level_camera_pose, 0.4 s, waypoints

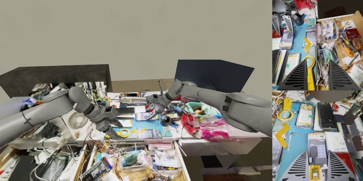R 85 624 616, -51 84 18, 0 -20 98, 63. L -102 556 410, 48 87 13, 0 15 -99, 70. Base. Camera 666, 0 54 84, 100 1 0
R521656404449584518500480598063 L475639353548587513500515401070 B500500500

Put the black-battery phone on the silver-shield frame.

R521656404449584517500480598078
